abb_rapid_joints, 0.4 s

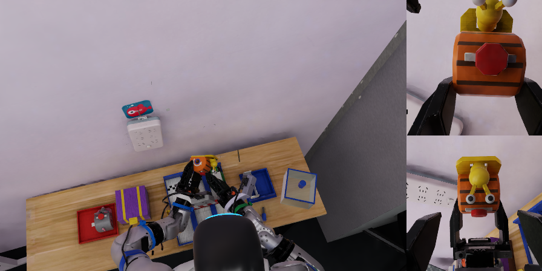R joints -11 -30 39 -22 92 -9 -17, 298 -1 210, 82 56 -13, 10 -36 -93, 76. L joints -43 33 -80 13 5 13 62, 345 50 194, 90 -35 25, 9 -41 -91, 51. Camera -32 31 1159, 44 -1 -90, -5 -100 -1
T_ROB_R: MoveAbsJ [-10.5,-29.8,38.9,-22.4,92.5,-9.3,-16.7], vmax, fine, tool0;
T_ROB_R: g_MoveTo 75.7;
T_ROB_L: MoveAbsJ [-42.8,32.8,-80.3,13.5,5.2,13.4,61.9], vmax, fine, tool0;
T_ROB_L: g_MoveTo 50.7;

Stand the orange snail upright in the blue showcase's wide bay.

T_ROB_R: MoveAbsJ [-17.0,-25.8,39.1,-14.6,94.2,-7.8,-16.6], vmax, fine, tool0;
T_ROB_R: g_MoveTo 76.2;
T_ROB_L: MoveAbsJ [-42.8,32.7,-80.3,13.5,5.2,13.4,61.9], vmax, fine, tool0;
T_ROB_L: g_MoveTo 8.6;
